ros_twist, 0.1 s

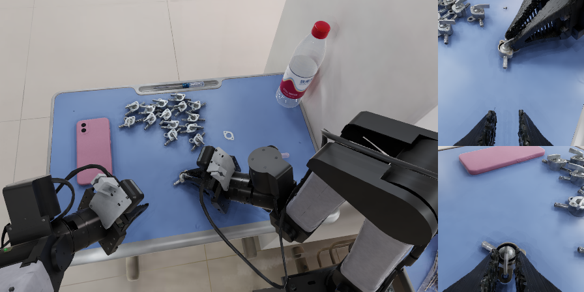R 260 19 24, 46 80 -39, 87 -50 0, 15. L 209 125 54, 41 -72 -56, -86 -50 1, 20. Camera 32 56 634, 43 -16 -89, -18 -98 9

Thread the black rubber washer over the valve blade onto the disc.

right_twist: {linear: {x: 0.000, y: 0.006, z: 0.000}, angular: {x: 0.00, y: 0.00, z: 0.00}}
right_gripper: {position: 0.012}
left_twist: {linear: {x: 0.000, y: 0.000, z: 0.000}, angular: {x: 0.00, y: 0.00, z: 0.00}}
left_gripper: {position: 0.020}
